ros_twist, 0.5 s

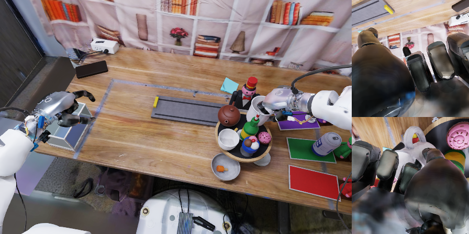R 510 -229 225, -5 6 -100, -83 -56 1, 3, tips 47 -161 231, 47 -171 231, 36 -145 142, 59 -145 137, 72 -151 118. L 404 383 271, 38 -40 -83, 91 31 27, 58, tips -50 140 227, -49 210 224, -21 160 127, 2 159 126, 18 171 111. Camera 30 28 884, 54 9 -84, 16 -99 0

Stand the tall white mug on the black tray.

right_twist: {linear: {x: 0.000, y: 0.002, z: -0.029}, angular: {x: 0.02, y: -0.01, z: 0.00}}
right_gripper: {position: 0.000}
right_thumb: {thumb_x: 0.000, thumb_y: 0.000, thumb_z: 0.000}
right_index: {index_x: 0.000, index_y: 0.000, index_z: 0.000}
right_middle: {middle_x: 0.000, middle_y: 0.000, middle_z: 0.000}
right_ring: {ring_x: 0.000, ring_y: 0.000, ring_z: 0.000}
right_little: {little_x: 0.000, little_y: 0.000, little_z: 0.000}
left_twist: {linear: {x: 0.000, y: 0.000, z: 0.000}, angular: {x: 0.00, y: 0.00, z: 0.00}}
left_gripper: {position: 0.060}
left_thumb: {thumb_x: 0.000, thumb_y: 0.000, thumb_z: 0.000}
left_index: {index_x: 0.000, index_y: 0.000, index_z: 0.000}
left_middle: {middle_x: 0.000, middle_y: 0.000, middle_z: 0.000}
left_ring: {ring_x: 0.000, ring_y: 0.000, ring_z: 0.000}
left_little: {little_x: 0.000, little_y: 0.000, little_z: 0.000}
